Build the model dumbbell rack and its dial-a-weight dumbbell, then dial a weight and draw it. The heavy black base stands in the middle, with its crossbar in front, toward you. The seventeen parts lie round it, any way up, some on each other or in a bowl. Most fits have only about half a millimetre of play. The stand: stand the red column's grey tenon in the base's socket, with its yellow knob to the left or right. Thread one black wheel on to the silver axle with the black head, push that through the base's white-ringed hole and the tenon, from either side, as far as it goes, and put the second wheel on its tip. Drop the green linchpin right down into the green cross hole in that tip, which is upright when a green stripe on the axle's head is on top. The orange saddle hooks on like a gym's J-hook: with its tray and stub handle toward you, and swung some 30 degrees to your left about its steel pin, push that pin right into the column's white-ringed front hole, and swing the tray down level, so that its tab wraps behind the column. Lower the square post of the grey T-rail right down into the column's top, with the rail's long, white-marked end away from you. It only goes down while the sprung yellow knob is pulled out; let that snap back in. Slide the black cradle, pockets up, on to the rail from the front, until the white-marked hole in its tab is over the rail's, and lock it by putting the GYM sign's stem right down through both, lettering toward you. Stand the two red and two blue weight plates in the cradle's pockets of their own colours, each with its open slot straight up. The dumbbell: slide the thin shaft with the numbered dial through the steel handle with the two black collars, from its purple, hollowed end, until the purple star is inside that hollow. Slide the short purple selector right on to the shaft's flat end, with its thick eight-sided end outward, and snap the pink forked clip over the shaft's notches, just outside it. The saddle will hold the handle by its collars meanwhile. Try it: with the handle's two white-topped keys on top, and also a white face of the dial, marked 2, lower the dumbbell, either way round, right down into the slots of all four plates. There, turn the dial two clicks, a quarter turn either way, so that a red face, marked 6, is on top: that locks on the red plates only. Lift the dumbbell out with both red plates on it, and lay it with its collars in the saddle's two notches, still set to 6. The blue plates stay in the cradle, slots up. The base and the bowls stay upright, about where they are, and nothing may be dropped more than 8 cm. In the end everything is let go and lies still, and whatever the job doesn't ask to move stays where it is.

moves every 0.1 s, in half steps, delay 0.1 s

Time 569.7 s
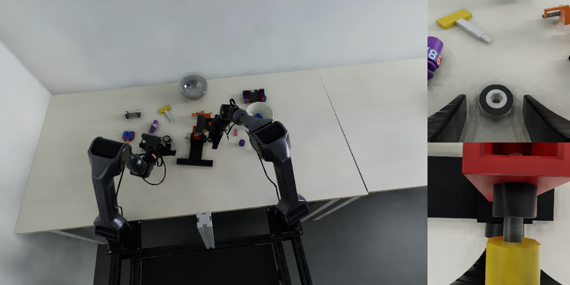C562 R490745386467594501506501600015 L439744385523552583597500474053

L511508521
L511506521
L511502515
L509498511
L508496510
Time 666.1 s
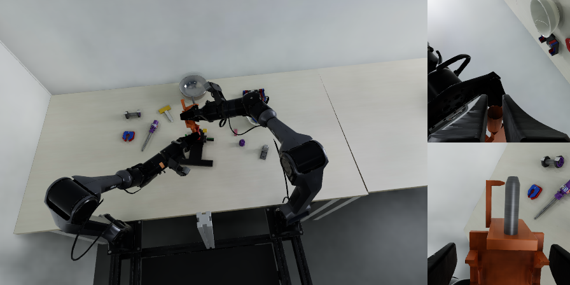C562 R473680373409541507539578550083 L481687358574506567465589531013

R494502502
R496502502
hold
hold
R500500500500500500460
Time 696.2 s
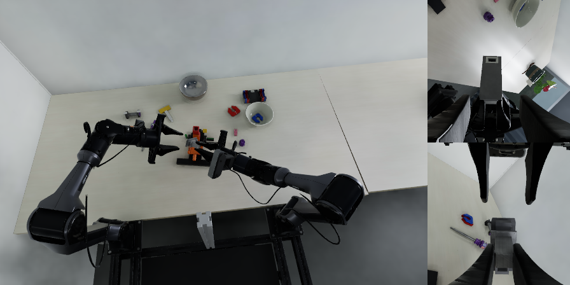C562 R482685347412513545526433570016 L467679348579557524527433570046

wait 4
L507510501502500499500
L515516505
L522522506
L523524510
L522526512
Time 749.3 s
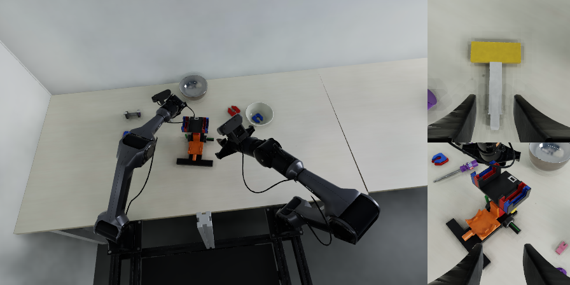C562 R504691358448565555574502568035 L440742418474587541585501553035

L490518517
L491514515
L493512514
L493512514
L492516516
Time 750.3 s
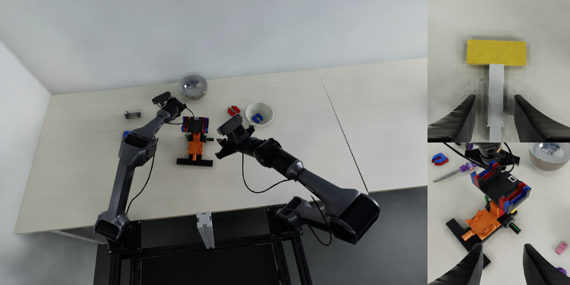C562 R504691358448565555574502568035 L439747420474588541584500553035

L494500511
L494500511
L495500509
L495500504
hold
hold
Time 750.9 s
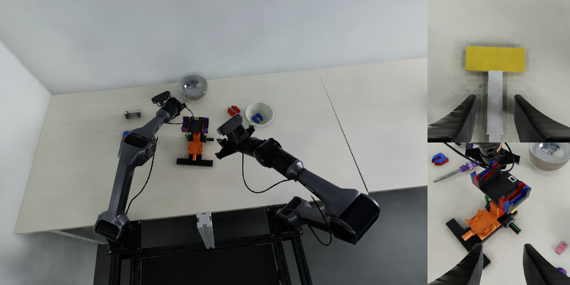C562 R504691358448565555574502568035 L439747421474587543585500553035

hold
hold
L499502498500500500465
L499500498500500500465
L499502498500500500480
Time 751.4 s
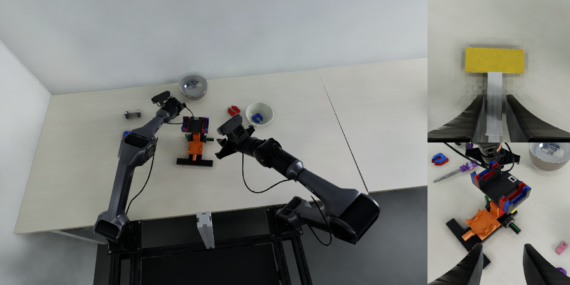C562 R504691358448565555574502568035 L438747421474587543585499553016

L499500498500500500488
L501500497500498500488
L499500498500498500488
hold
hold
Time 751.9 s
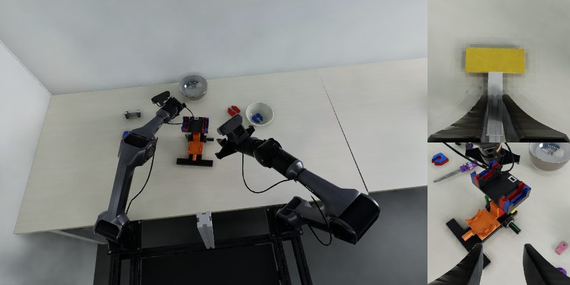C562 R504691358448565555574502568035 L438747421474586543585499553013

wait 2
R489472500504496505492 L499488498
R478442498507494508492 L499476498
R473430498508492510500 L499470498
R470420491506490510500 L499460498
R469420482504488509500 L502454499
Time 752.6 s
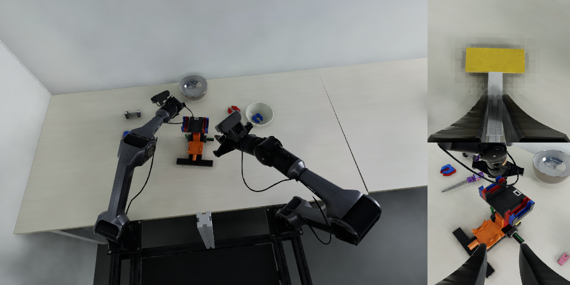C562 R501684358444561555571502570028 L438745421473586543584499554013

R472430479503488507500 L503458501
R474450457494482502500 L504438505505516502490
R475470434486478497500 L505418507509532507490
R484484444487482495500 L504430505509528507490
R494514444484484492500 L507432508511530506490
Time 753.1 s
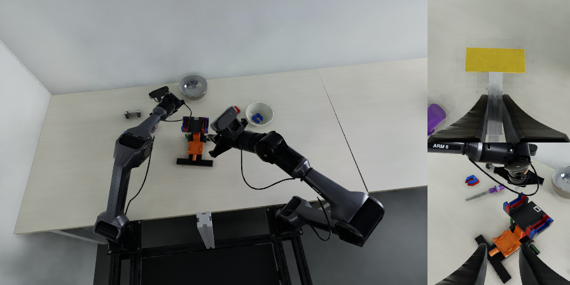C562 R495673350436561546562506578028 L438734420476585547590501544013

R505538444481484486500 L507434508515532509490
R507542448481486486500 L507440506512530508490
R505532465487492490500 L507428506515536511490
R504516483493496494500 L508420503516540513490
R503506492 L511414500519544516490
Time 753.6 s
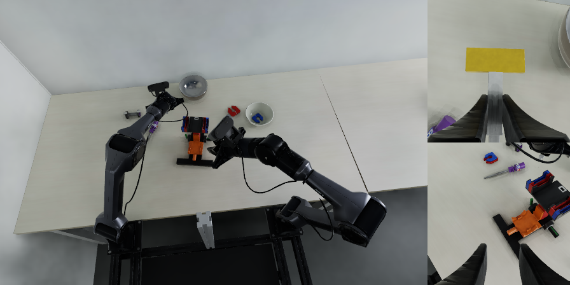C562 R495678343436568536557509582028 L438724420481581555596504528013

R502504495 L513412499520546518490
R503504497 L514416497523546519490
R503504497 L515418494521546519490
R503502497 L518422492524544521490
L520424490522544521490
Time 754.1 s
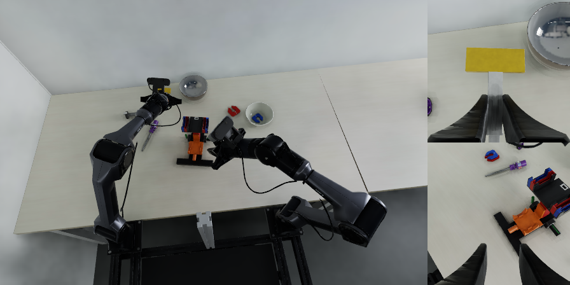C562 R495679342437569535556510582028 L440708417491572569599516496013

L521426487524544521490
L522428485524544522490
L524430484524544522490
L525432481524542522490
L526436479524542522490
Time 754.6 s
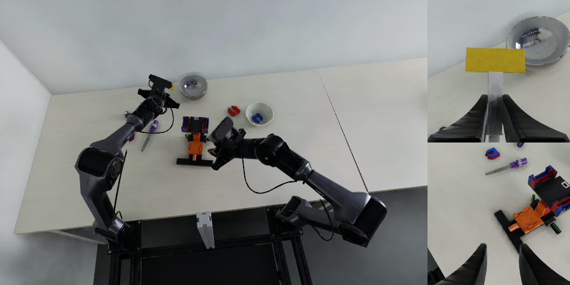C562 R495679342437570535556510582028 L443698414502563578592530474013

L527438476525542524490
L530442473525542524490
L530444473527540524490
L531448470527540524490
L533450469527540524490
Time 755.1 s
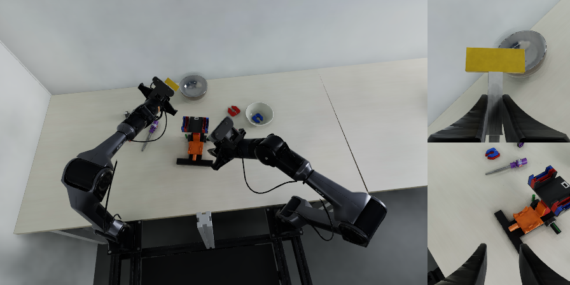C562 R495679342437569535556510582028 L448688407517552584573551454013

L534452467527540524490
L535454464528540525490
L536458461529538523490
L535460460529538523490
L536464457529538523490
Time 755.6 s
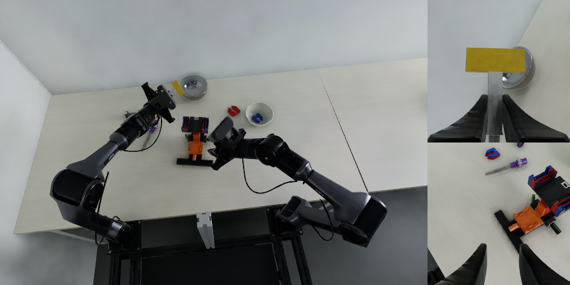C562 R495679342437569535556510582028 L453682399531542585549570447013

L536466457530538525490
L537470454530538525490
L539474452529538523490
L540478449531538522490
L540480449530536520490
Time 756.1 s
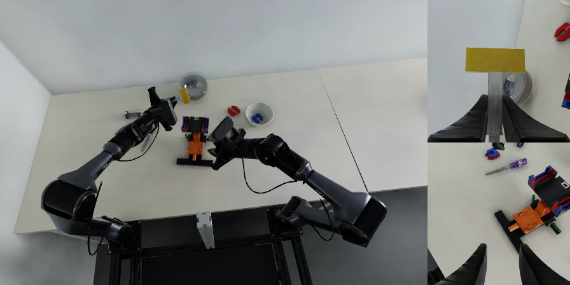C562 R495679342437569535556510582028 L459679390545536582524583450013

L539482447530536520490
L538484445530536520490
L538488441532538519490
L540492438532538519490
L539496437531538518490
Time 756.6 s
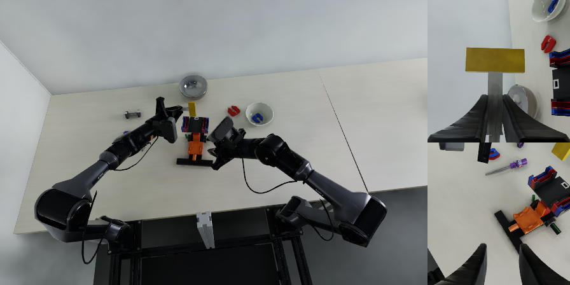C562 R495679342437569535556510582028 L466679379560530574499593464013

L539500437531538518490
L539504432532540515490
L538508428532540515490
L534510430529538512490
L530510436526534511490
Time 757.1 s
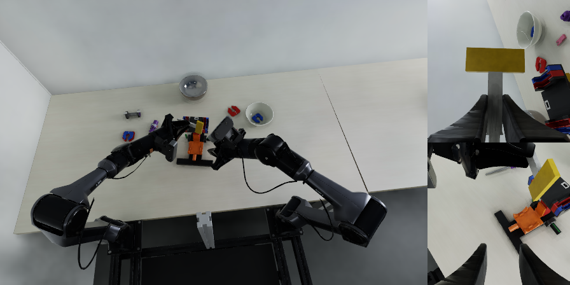C562 R495679342437569535556510582028 L473683365575526561479596484013

L524506447522528506490
L519504457519524503490
L516502465515520500490
L512500471511516500490
L511502478509512501490
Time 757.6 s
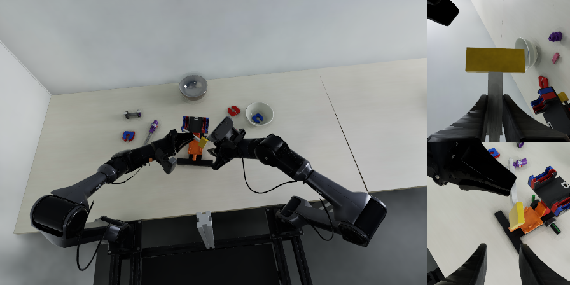C562 R495679342437569535556510582028 L477686355583524550472596500013

L510502483506510500490
L508500484506510500490
L508500484506510500490
L508502484506510500490
L508500488506508498490
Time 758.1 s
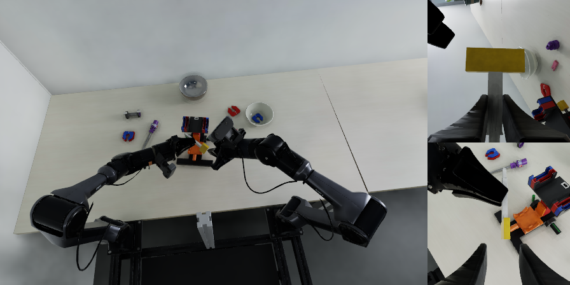C562 R495679342437569535556510582028 L478688351586524545470595506013

L506498493503504497490
L506496498
L505496502
L502494504
L502494506
L502494506
L503494503
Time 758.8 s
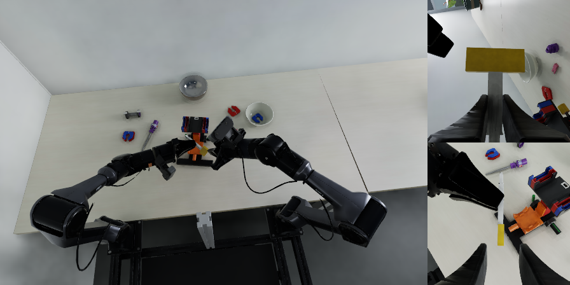C562 R495679342437569535556510582028 L478688349587524543470595508013

L502494504
L502496504
hold
hold
hold
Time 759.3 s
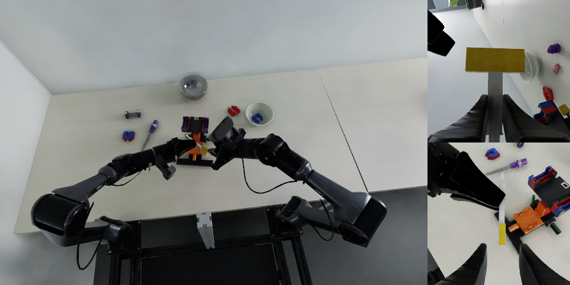C562 R495679342437569535556510582028 L479688350587523544471595508013

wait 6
R492510506
R485518511
R477524514500498500500
R475530517
R481528512
R484530509
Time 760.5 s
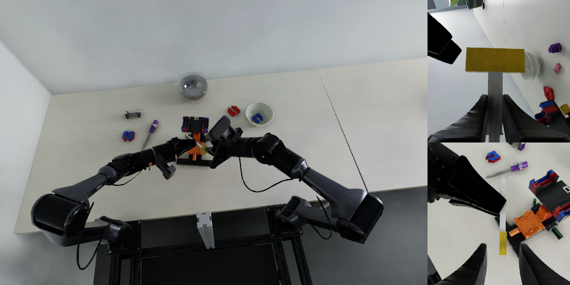C562 R493680343436569535556510582028 L479688350587523544471595508013

R484530509
R484530509
R485530511
R486530508
R486530508
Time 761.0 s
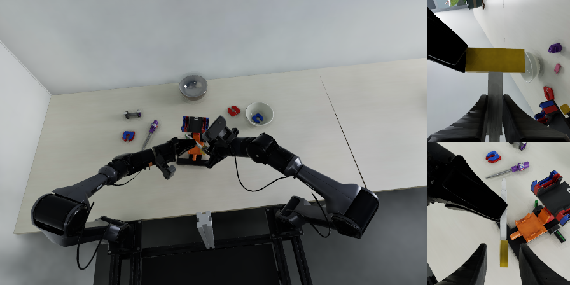C562 R490683345436568535555510583028 L479688350587523544471595508013

R488528507
R492524506
R495520504
R499518503
R499516503
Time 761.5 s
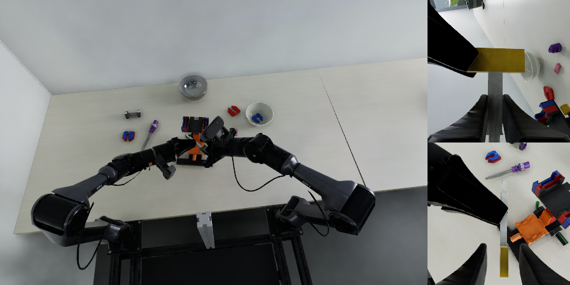C562 R488684346436568535555510583028 L479688350587523544471595508013

R499518503
R499518503
R499514503
R500508500
hold
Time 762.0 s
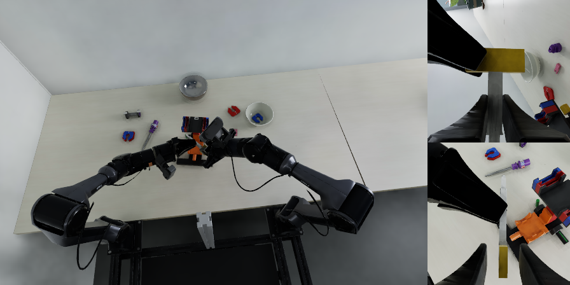C562 R488686346437569534555510583028 L479688350587523544471595508013

hold
R500500500500498500471
R500500500500498500471
R500500500500498500486
R500500500500500500494
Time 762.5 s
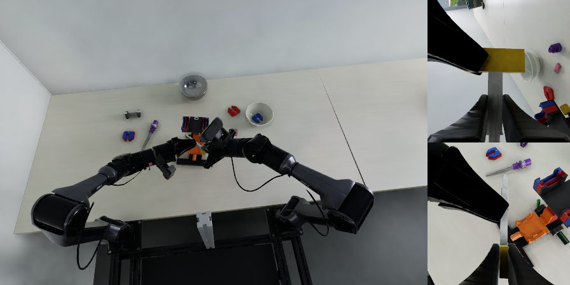C562 R488686346436569534555510583006 L479688350587523544471595508013

R500500500500500500494
R500500500500500500494
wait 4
L500500500500500500516
L500500500500500500516
L500500500500500500513
hold
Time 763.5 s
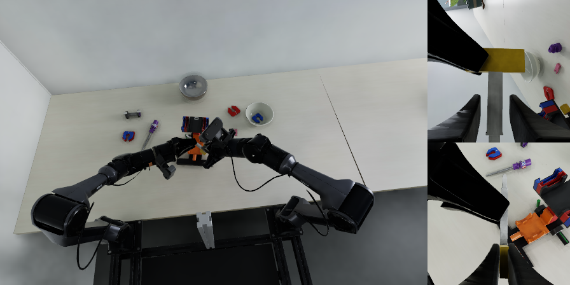C562 R488686346436569534555509583006 L479688350587523544471595508027

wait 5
L486496493
L472492485
L463490478
L460494471
L462498470
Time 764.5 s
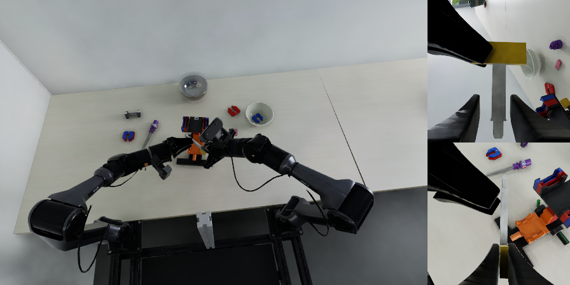C562 R488686346436569534554509583007 L475686349587522544472595509028

L462500470
R497502508486510503494 L473502476
R493504516474520506494 L486504482
R492504523463530511494 L495506489
R491500525462532513494 L498506490
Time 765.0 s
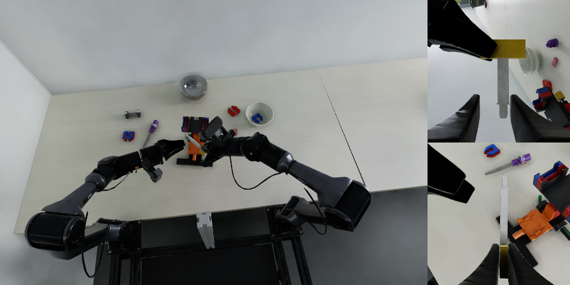C562 R487688347437571532559517579007 L469684346587521544472596509028

R491500525460532514494 L500478485495496487500
R490500523460532514494 L504450479490490471500
R490498523460532514494 L505434481485488459500
R490498523462532513494 L505430485481486454500
R490498523462532513494 L499438492477486453500
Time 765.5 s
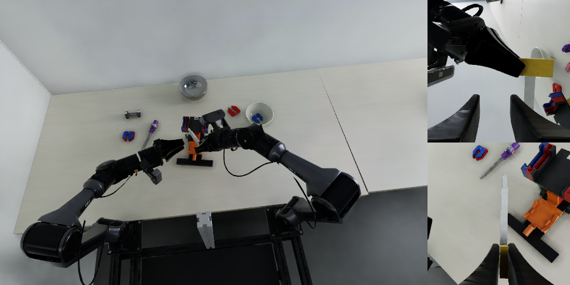C562 R485690352438574527573541555007 L470677344587511548485599504028

R490498523462532513494 L495446493475486454500
R490498523461532516494 L489458500471488456500
R491498525461532516494 L487466505470488458500
R489496526461532516494 L487476512468488459500
R489496526460530514494 L486482514466490460500
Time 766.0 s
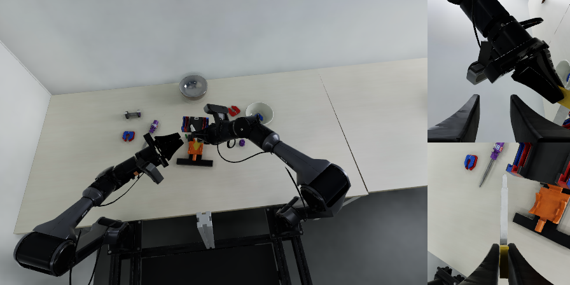C562 R483691357437574522577559524007 L469666343584493554516598487028

R489496526460530514494 L484492519464488461500
R491496525460530514494 L483500522463490461500
R492496527461530516494 L483508527461490464500
R492494527461530516494 L484518530460490465500
R492494527461530516494 L486526534458490465500
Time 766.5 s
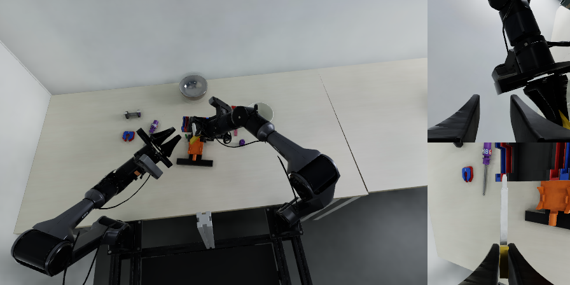C562 R481693363435574517573567489007 L467663347576484562543585469028

R492492527461530516494 L487532538456490466500
R492492529461530516494 L488540539455488469500
R492492529461530516494 L489546541456488471500
R493492531461528516494 L488558544454486471500
R493492531461528516494 L488566544453486474500
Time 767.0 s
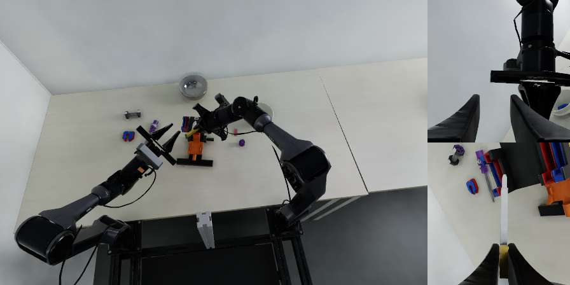C562 R480693370430571513559566453007 L464669355567485573565559452028

R496492532459528517494 L490574545453486476500
R496490532459528517494 L492580544452486477500
R498490531459526517494 L494586544452484479500
R497488529461526516494 L495588541455484480500
R499488518473518513494 L497566529467488488500
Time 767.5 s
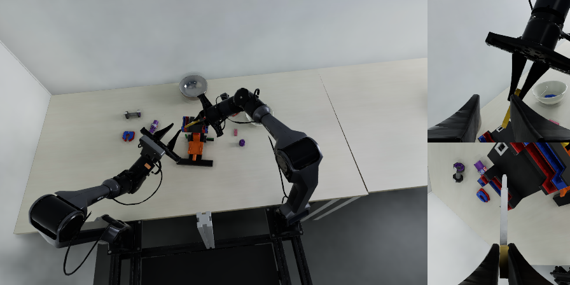C562 R479694377427567510541556428007 L463682362558498582577533446028

R499488518473516513494 L498564527469488489500
R499488520471516514494 L501568528469488489500
R499488520473514513494 L500568526470488491500
R501488519473514513494 L499574524471486492500
R501486519473514513494 L500580522471486492500
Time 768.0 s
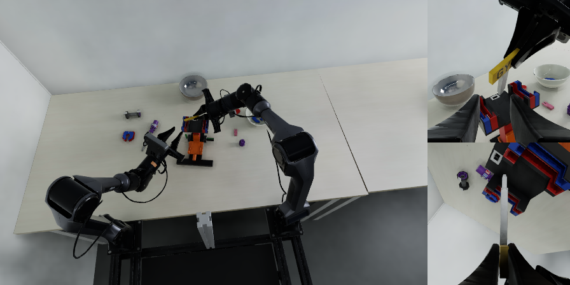C562 R479694382423563508526543414007 L462696368550512586584515449028

R501486519473514513494 L500582522470486495500
R504486524469518515494 L499552513481490495500
R504486531464520517494 L501524508490494497500
R506486536460522519494 L503510503
R508484536461522520494 L504504500
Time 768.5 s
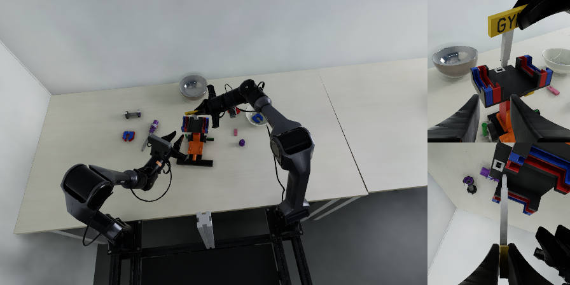C562 R479695388419558507511526404007 L461707370544522587589505454028

R507484521472516516494 L504504500
R505484517476512514494 L504506500
R504482516477510514494 L504504498
R505482517477508514494 L502504499
R506484515479508513494
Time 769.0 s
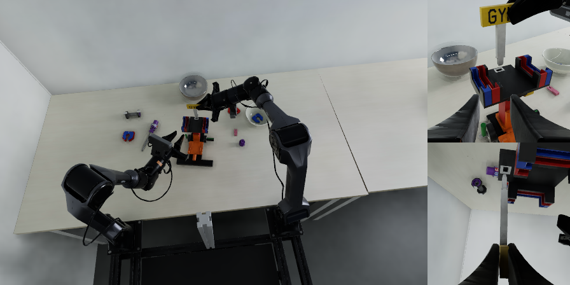C562 R481695394415552507496508400007 L462708371544523587589505454028

R503490507488504507494
R500496500493500505494
R498500494
R498500494
R498496494
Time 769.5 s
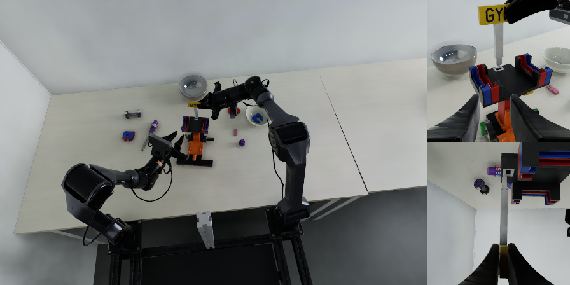C562 R481696396414550507492501400007 L462708370544523587589505454028

R500496494
R500496494
R500496494
R500496494
R500494494
R500496494
R500496494
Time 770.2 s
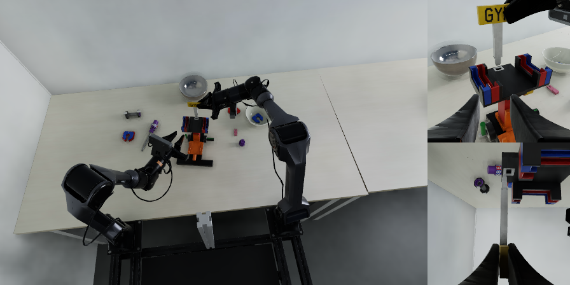C562 R481696396414550507492501400007 L462708370544523587589505454028

R500496496
R501498497
hold
hold
hold
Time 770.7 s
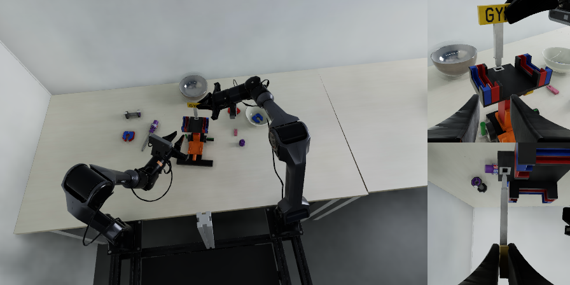C562 R481695396413549506493500400007 L462708370544523587589505454028

R501502497500498500494
R500508496
R498510496
R499512498
R500512500
R500512500
R501510502
